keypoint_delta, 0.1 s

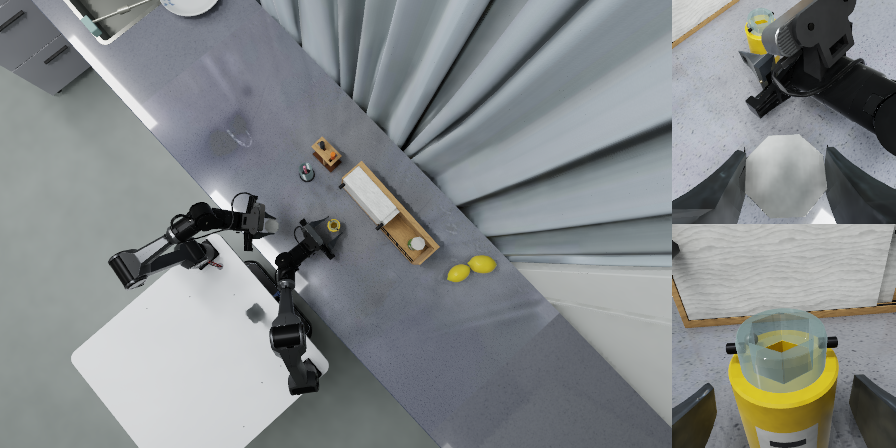R -13 1267 115, 75 24 62, 64 0 -77, 67. L -209 1149 107, 71 71 -5, -7 0 -100, 43. Camera 1299, 0 100 10, 100 0 0

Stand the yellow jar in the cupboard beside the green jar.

R500500500503500496497500503 L500500500503500542497500457
